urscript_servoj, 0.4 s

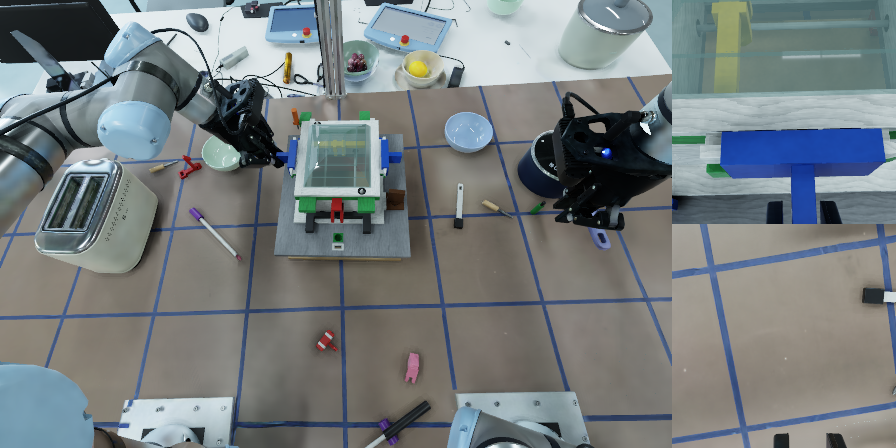R joints 71 -107 104 -89 -89 -101, 399 -368 333, 0 0 -100, 99 -15 0, 20. L joints -88 -107 -89 -78 59 97, 596 123 241, -3 -50 -86, -100 5 0, 20. Camera 182 -28 795, 41 4 -91, -2 -100 -6
servoj([1.2314, -1.8625, 1.8108, -1.5451, -1.5586, -1.7543]) # right
rq_move(196) # right
servoj([-1.5395, -1.8620, -1.5546, -1.3541, 1.0327, 1.6917]) # left
rq_move(197) # left

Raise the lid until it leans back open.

rq_move(198) # right
servoj([-1.5139, -1.8418, -1.5053, -1.4384, 1.0353, 1.7220]) # left
rq_move(182) # left
